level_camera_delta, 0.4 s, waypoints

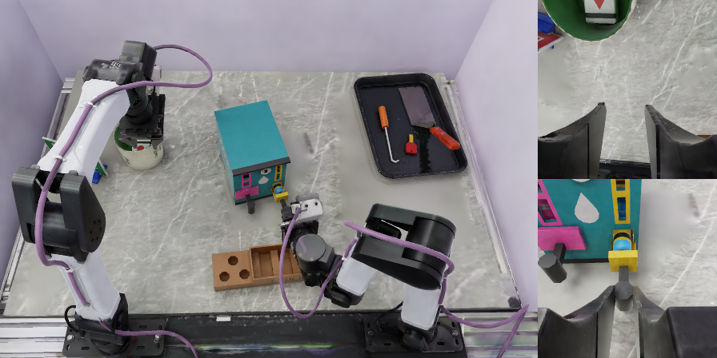R 69 907 441, -27 15 95, 96 0 28, 18. L -247 792 549, -6 94 33, 100 4 6, 35. Camera 975, 2 87 50, 100 -3 0

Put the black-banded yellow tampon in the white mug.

R518501447499500500482 L645493384518478508499
